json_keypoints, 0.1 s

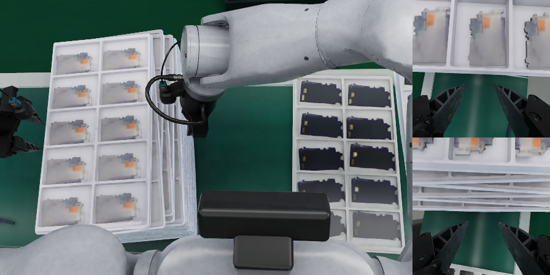R 348 142 153, -3 27 -96, 99 10 0, 54. L 311 465 153, 3 -26 -96, -99 -12 0, 55. Camera -16 1 1002, 36 12 -93, 4 -99 -11
{"right": {"points": [350.9, 109.6, 268.9, 310.8, 138.0, 153.3, 384.5, 145.7, 153.4]}, "left": {"points": [307.3, 496.6, 268.9, 274.1, 460.6, 153.3, 348.1, 469.2, 153.3]}}

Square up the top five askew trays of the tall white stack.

{"right": {"points": [349.4, 117.5, 267.9, 308.5, 145.6, 152.6, 381.6, 153.9, 152.1]}, "left": {"points": [306.7, 481.8, 268.8, 273.6, 445.8, 153.2, 346.7, 454.0, 153.1]}}
